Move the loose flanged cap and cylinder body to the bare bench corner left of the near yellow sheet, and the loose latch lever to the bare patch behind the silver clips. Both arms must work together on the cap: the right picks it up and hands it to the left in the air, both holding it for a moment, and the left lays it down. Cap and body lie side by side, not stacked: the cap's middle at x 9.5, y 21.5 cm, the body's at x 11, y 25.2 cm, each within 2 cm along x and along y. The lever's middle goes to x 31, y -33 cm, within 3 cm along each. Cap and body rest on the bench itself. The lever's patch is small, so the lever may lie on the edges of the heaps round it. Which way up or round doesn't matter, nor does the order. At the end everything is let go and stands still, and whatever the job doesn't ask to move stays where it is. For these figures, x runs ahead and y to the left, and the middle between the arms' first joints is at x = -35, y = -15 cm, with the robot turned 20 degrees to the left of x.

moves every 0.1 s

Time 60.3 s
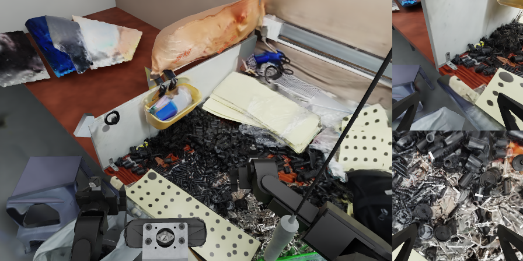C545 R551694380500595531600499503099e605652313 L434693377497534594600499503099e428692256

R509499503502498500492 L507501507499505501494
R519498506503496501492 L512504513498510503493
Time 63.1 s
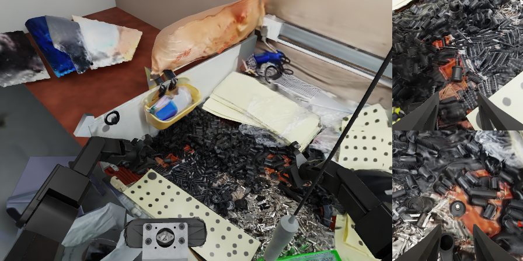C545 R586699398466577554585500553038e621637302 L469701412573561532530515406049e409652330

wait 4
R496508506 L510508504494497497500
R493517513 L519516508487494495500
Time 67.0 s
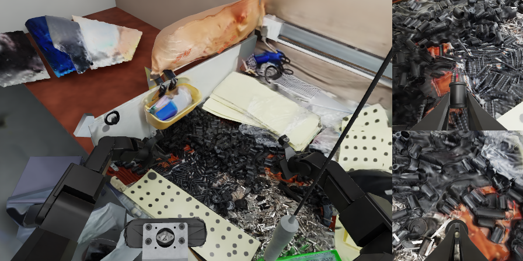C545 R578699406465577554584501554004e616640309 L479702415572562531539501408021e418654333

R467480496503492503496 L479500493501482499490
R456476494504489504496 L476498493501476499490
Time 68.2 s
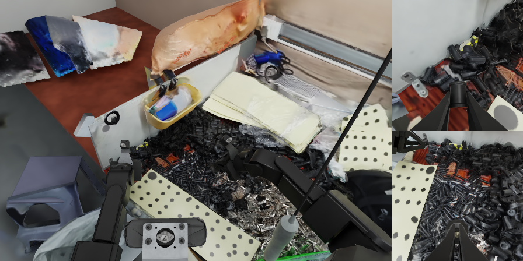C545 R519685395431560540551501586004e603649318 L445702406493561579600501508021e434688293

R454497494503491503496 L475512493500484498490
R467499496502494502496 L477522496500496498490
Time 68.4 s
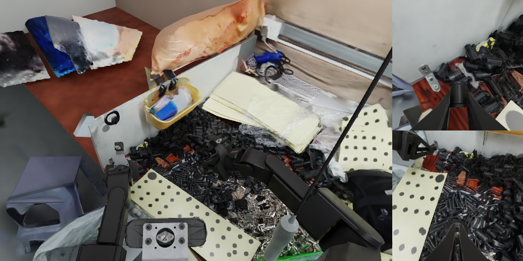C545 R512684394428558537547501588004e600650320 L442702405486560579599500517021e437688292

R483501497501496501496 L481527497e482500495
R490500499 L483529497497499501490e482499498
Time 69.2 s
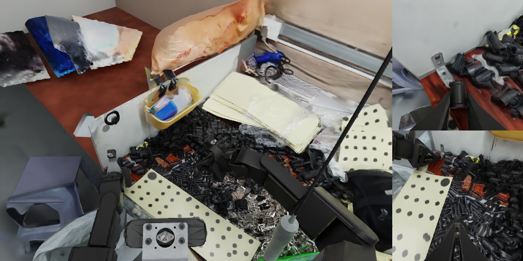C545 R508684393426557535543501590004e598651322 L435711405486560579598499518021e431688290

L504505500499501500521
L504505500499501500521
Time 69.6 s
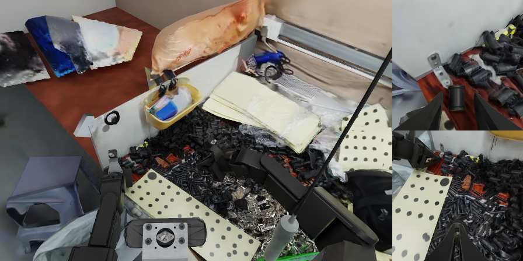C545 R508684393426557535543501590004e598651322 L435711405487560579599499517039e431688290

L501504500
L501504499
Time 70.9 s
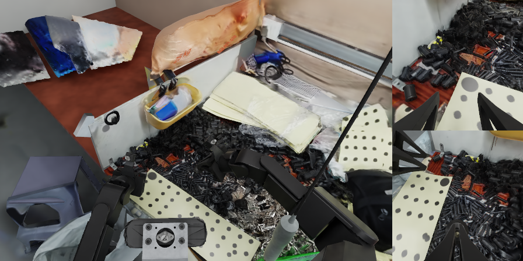C545 R508684393426557535543501590004e598651322 L459695392526552582595502468049e421688281

L535473487512527503508
L536473488512528503506
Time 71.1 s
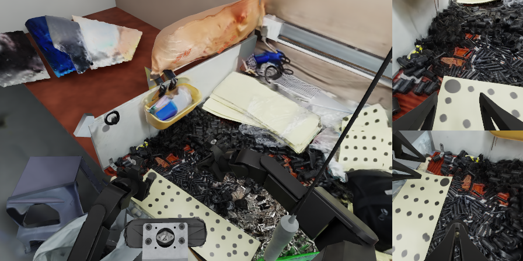C545 R508684393426557535543501590004e598651322 L467694389541548577587506451054e416687282

L539471488512529502508
L539469491512528502505
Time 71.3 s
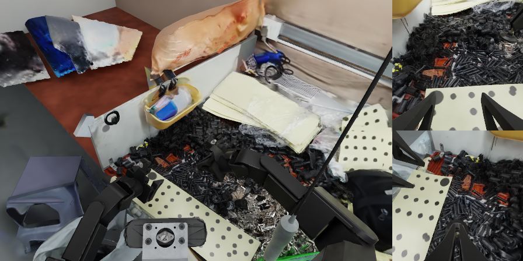C545 R508684393426557535543501590004e598651322 L475689386556543571575511434058e412684286

L545472492512527503500
L552479490511527503500
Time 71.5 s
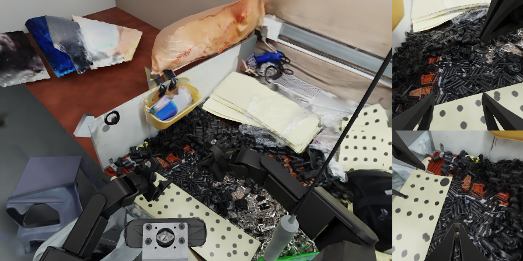C545 R508684393426557535543501590004e598651322 L485686384568540561560517422060e410681292

L554489501507518502500
L550498513504508501500
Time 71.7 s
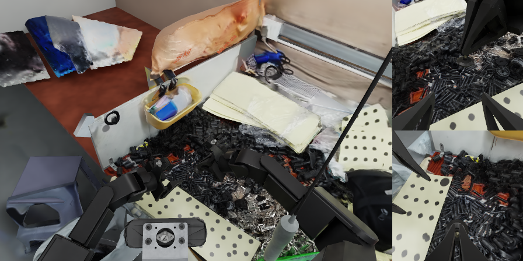C545 R508684393426557535543501590004e598651322 L493685386573539556552521417060e412680298

L541502513502503499500
L532501509501502499500
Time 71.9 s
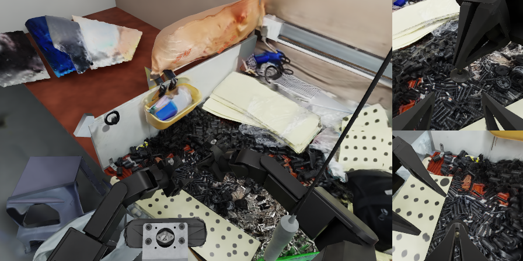C545 R508684393426557535543501590004e598651322 L500687388574539554551520416060e417680302

L513498507
L505494504
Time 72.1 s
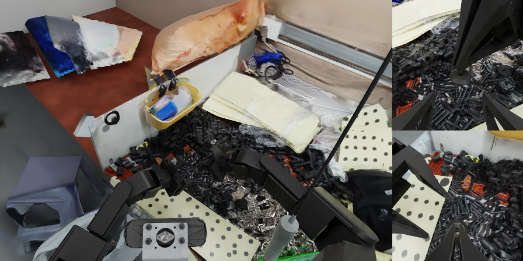C545 R508684393426557535543501590004e598651322 L501689389574540554551519416060e418680303

L506489500503501499500
L506489500503501499500
L506489500503501499500
L506489500503501499500
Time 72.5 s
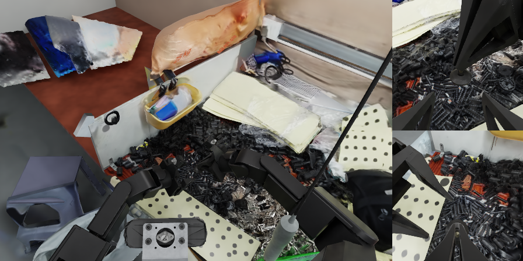C545 R508684393426557535543501590004e598651322 L501689389574540555551520416060e419680303

L505489500503501499500
L504491500
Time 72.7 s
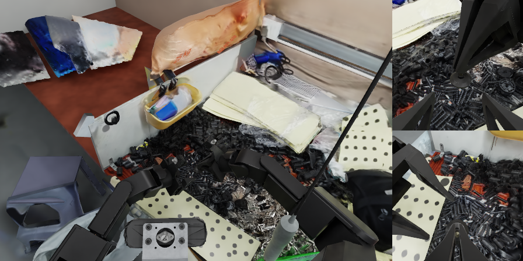C545 R508684393426557535543501590004e598651322 L502688389574539555551520416060e419680304

L503493499
L502496499
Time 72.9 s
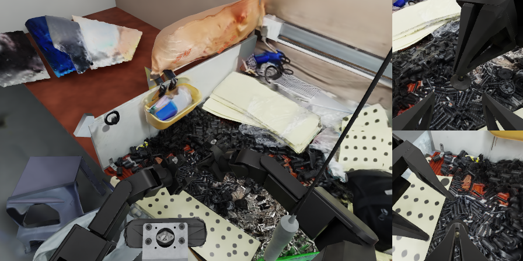C545 R508684393426557535543501590004e598651322 L502687389574539555551521416060e419680304

L501498499
hold
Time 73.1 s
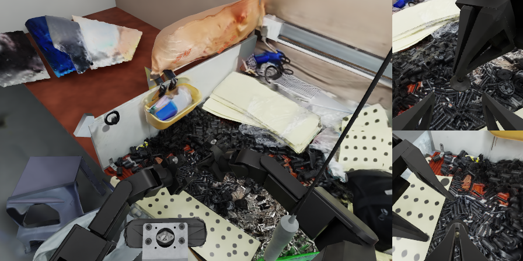C545 R508684393426557535543501590004e598651322 L502686389574538555551521416060e419680304

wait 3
L506505503
L513510505
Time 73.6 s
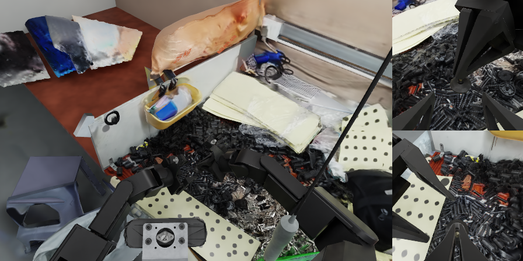C545 R508684393426557535543501590004e598651322 L504686390575537555551523417060e420680304

L517513508499500500495
L516517510498500501495
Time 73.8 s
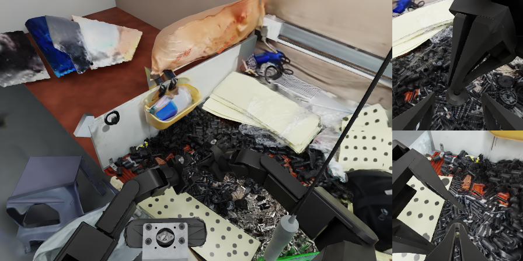C545 R508684393426557535543501590004e598651322 L508687391575536555550523417057e423680306

L507515508497500501491
L502512505497499501495
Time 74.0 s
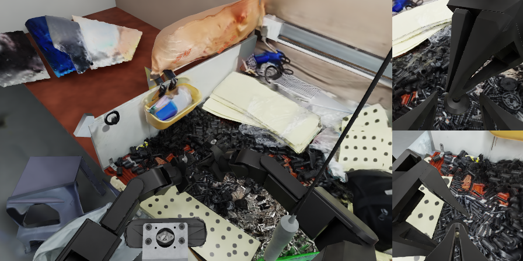C545 R508684393426557535543501590004e598651322 L509688392575537555550523416051e424679307

L499509503498499500493
L500508502
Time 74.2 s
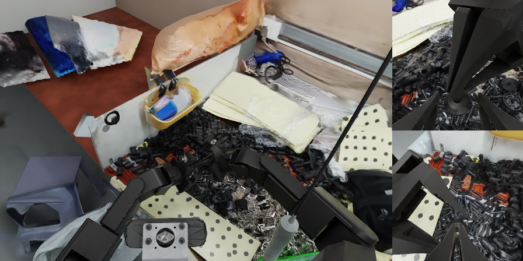C545 R508684393426557535543501590004e598651322 L510688393575536555550523417049e424679308

L500509502498500501494
L499508502
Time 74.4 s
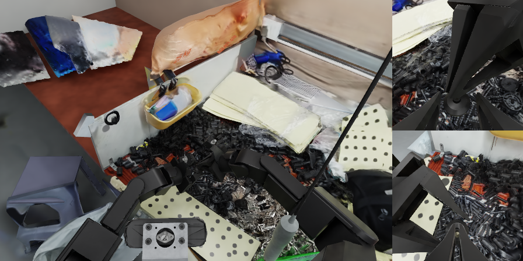C545 R508684393426557535543501590004e598651322 L510689393575536555550522416044e425679308

L499507502
L499507502
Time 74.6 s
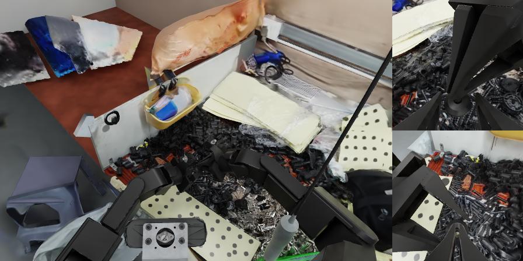C545 R508684393426557535543501590004e598651322 L510689393575537555550522416043e425679308

L499507501498499501460
L499505501499499501460
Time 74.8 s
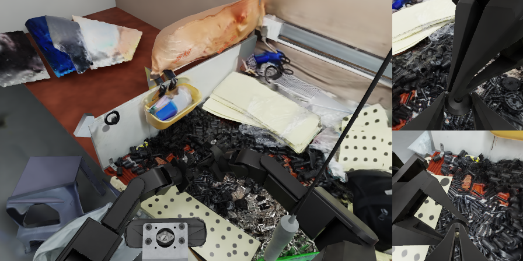C545 R508684393426557535543501590004e598651322 L510690393575537555551522417033e425679308

L500503500499500500468
L500503500499500500468
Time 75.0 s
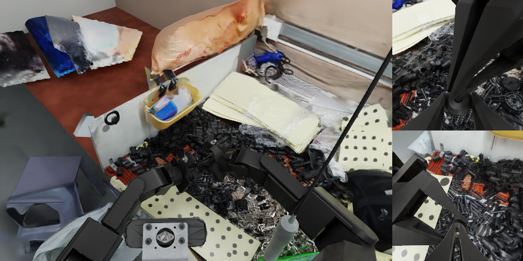C545 R508684393426557535543501590004e598651322 L510690393575537555551522417033e425679308

L499502500499500500468
L499502500
L499502500
L499502500
L499502500
L499502500
L499502500
L499502500
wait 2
R501500500500500500524
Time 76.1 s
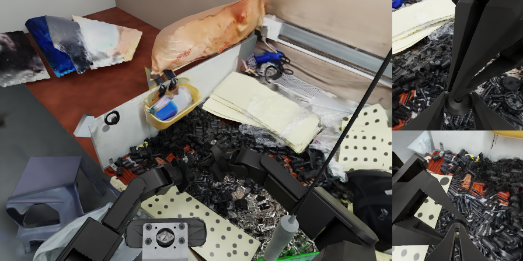C545 R508685393426557535543501590007e598651322 L510690393575538555550522416033e425679308

R500500500500500500524
R501500500500500499518
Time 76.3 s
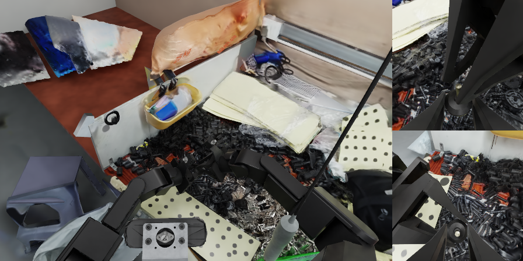C545 R508685393426557535543501590025e598651322 L509692394574539555551521416033e425679308

L500495500
L500495500
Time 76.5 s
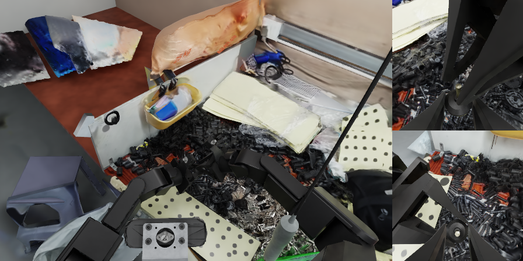C545 R508685393426557535543501590026e598651322 L509692394574539555551521416033e425679308

L500496500
L500497500
R508491496 L500496500
R515484493 L500497500
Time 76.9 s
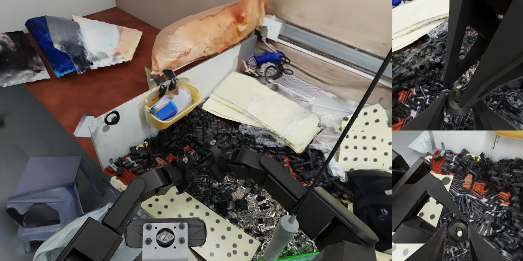C545 R508683392426558534542501591026e599650321 L509691394574538555550521416033e425679308

R535475487498502500507 L490498499501499500490
R556474485496505498507 L480501499500498500490
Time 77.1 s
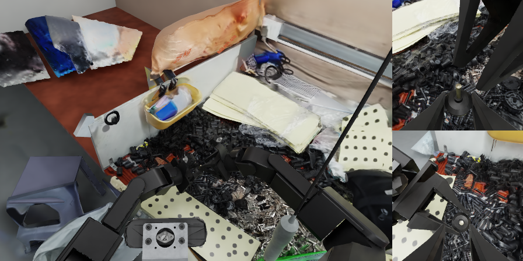C545 R514678390426558534543503590031e604647318 L509690393575537555550522416033e424679308

R573489487493509496514 L463502501497488499490
R576506489489511495510 L448509501493478499490
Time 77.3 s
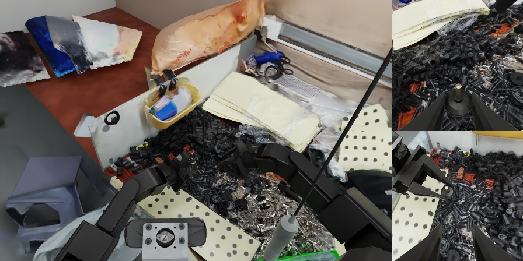C545 R528674389430562536549506587039e612642313 L501691395568539562560520422033e422681304

R578523489485513494514 L450510495492474497490
R580528490483515493510 L457504495493474497490
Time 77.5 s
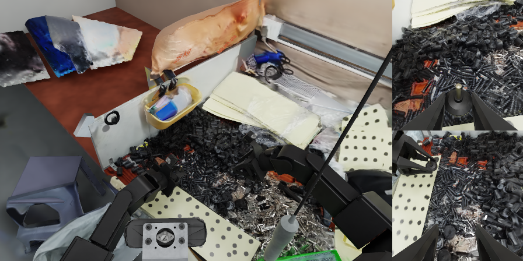C545 R542677387435568534556512582048e617637308 L490694393556543571574514434033e422684295

R584529493482517493506 L462499498494474497490
R585528494483516494500 L467497499494473496490
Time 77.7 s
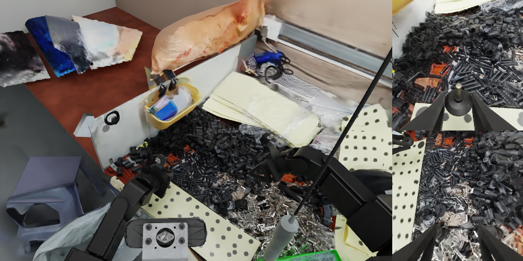C545 R556681387441574532564518575051e621634304 L481695394541547578586510449033e424687289

R586528493485514494500 L472498497493473495490
R587528493486514494500 L470501496493474496490
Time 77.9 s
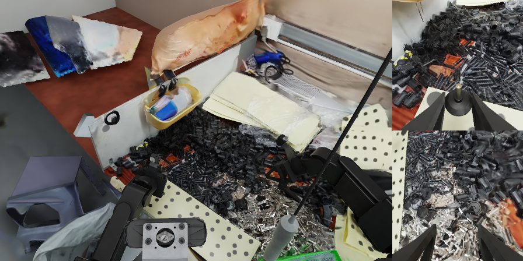C545 R567684386445578530568521570051e623631303 L476695393530549582592507462033e428689286

R578531495491510496500 L466502497493474497490
R567533498495507498500 L463503498493473497490
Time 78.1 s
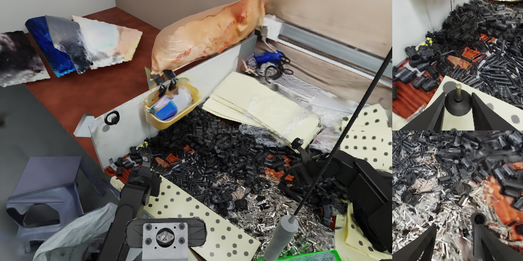C545 R584690386449581528572523565051e624630301 L467696392510554583599504485033e434691283

R539533501496505498500 L460508500493473496490
R516527505498505499500 L456513502493473496490
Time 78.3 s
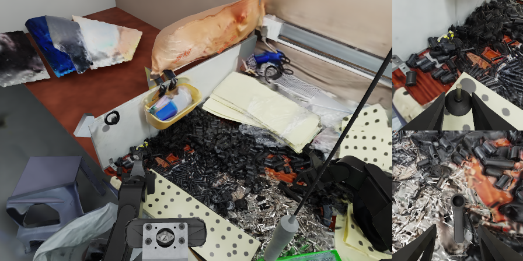C545 R593696386452583529576522561051e624630302 L458696392496557582600500505033e438691282

R494514505 L458525509494483498490e493498508
R493507502 L466536515496494499490e478496511
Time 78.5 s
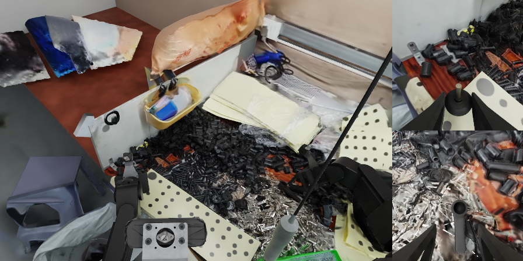C545 R590697387451582529575523562051e622632303 L453699392490560580599496515033e440691282

R502503499 L472532515497499503490
R504503498 L478525511497498502490
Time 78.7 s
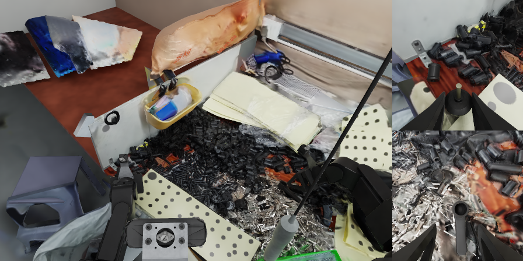C545 R589698387451582529575523562051e622632303 L447705395488560579599499515033e435691284

R505502498 L489518508
R505502498 L491515507
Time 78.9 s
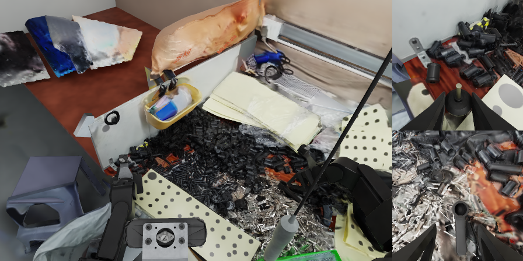C545 R590698387451582529575523562051e622632303 L446708397489560579599499515033e434690285

R503503498 L491510504
R502502499 L492507502e492498504
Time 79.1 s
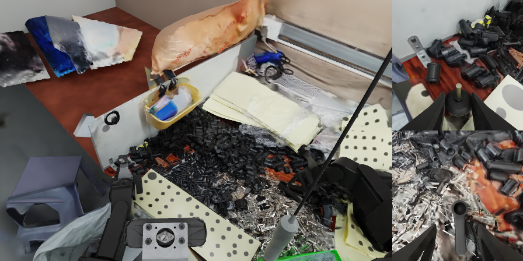C545 R590698387451582529575523562051e622632303 L446709397488561579599499515033e434690285

R501502499 L494504502e492498503
L495503502
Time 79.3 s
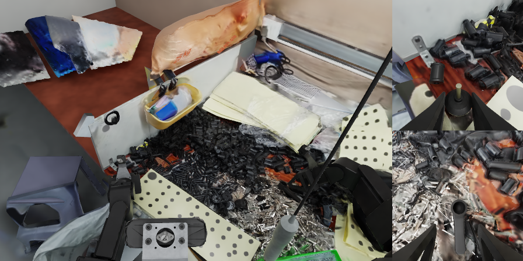C545 R590698387451582529575523562051e622632303 L444709397488561579599499516033e433690285

L499503502
L499504501
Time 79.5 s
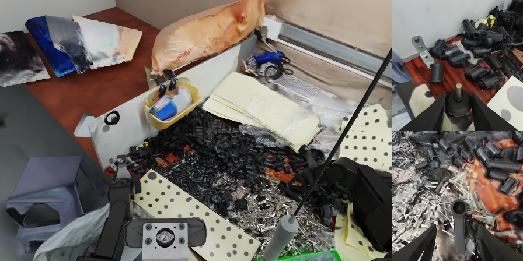C545 R590698387451582529575523561051e622632303 L444710398488561578599499516033e433690285

L499503501
L498502501
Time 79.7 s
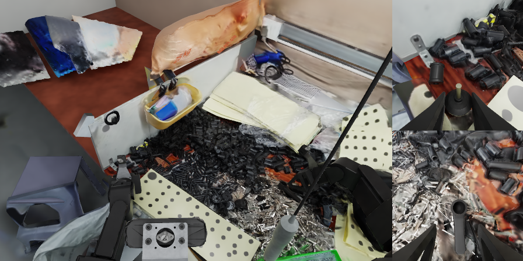C545 R590698387451582529575523562051e622632303 L444710398488561578599499516033e432690286

L499501500
hold
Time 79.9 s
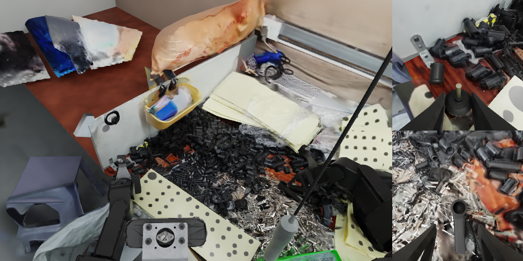C545 R590698387451582529575523562051e622632303 L444710398488561578599499516033e432690286

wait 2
R495509504499502501500 L498503502
R491517508499505502500 L496506504
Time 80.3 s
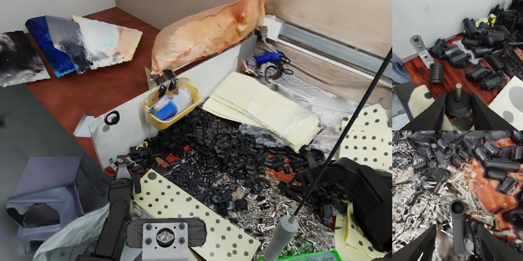C545 R591699388452582530577524559051e622633304 L444711398488561578599499516033e432690286

R486524510498504501500 L496506503
R481527508 L497503501
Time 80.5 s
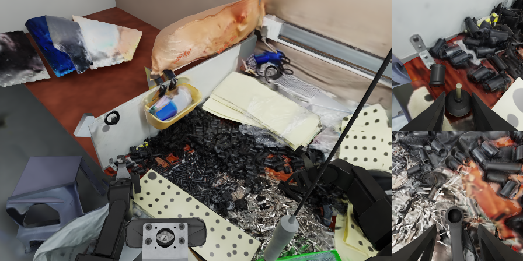C545 R588704390452582530578524558051e620635306 L443712399488561578599499516033e432689287

R486521506499500501494 L498501500499500500514
R492512504500501501494 L498501500499500500512
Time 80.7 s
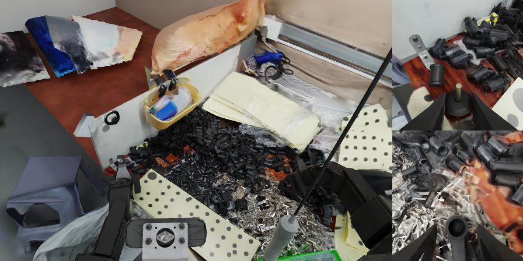C545 R585707391451582530578525558047e618638308 L444711399488561578599500516037e432689287

R497507502500500500493 L498501500500500500511
R496506502 L498501499
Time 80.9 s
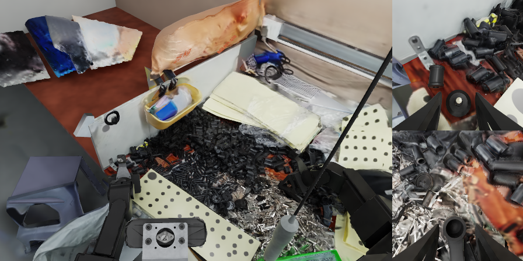C545 R586708391452582530578525557043e617638308 L444711399488561578599500515042e432689287

R495504502 L499496494
R495502501 L499491490
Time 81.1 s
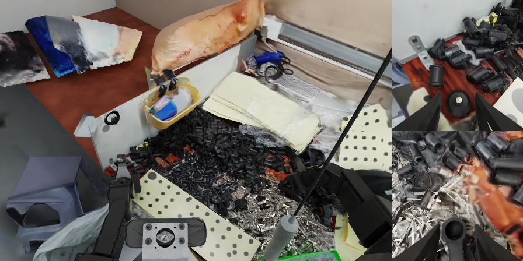C545 R585709391452582530578525557042e617638308 L444711399488562578599499515042e432689287

R497500501500500500460 L501474483e492502488
R497500501500500500460 L504464474e492503482
